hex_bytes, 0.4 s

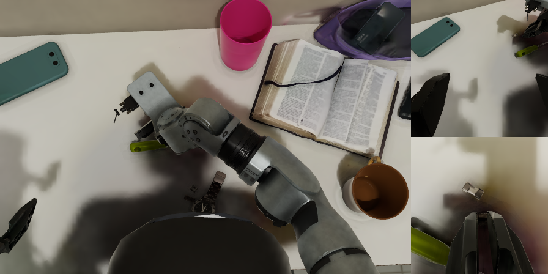R -81 700 193, -29 88 37, 79 1 61, 8. L -273 532 40, 30 57 77, 94 -3 -34, 82. Camera 721, 0 98 22, 100 0 0

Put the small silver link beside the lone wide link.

7BE80686A80180E7F7FFF800800800800800800000
